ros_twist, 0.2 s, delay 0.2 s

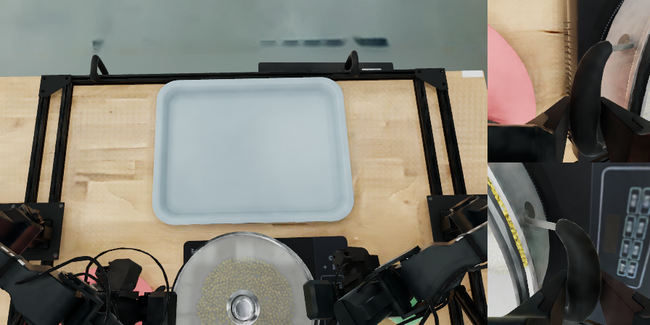R -164 -157 121, -18 37 -91, -1 -93 -37, 20. L -161 171 121, 0 -49 -87, -2 -87 49, 19. Camera -151 7 972, 31 0 -95, -2 -100 0

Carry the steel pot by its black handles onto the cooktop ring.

right_twist: {linear: {x: 0.001, y: -0.005, z: -0.005}, angular: {x: -0.07, y: 0.00, z: 0.05}}
right_gripper: {position: 0.031}
left_twist: {linear: {x: -0.001, y: 0.008, z: -0.002}, angular: {x: 0.02, y: 0.00, z: 0.03}}
left_gripper: {position: 0.031}
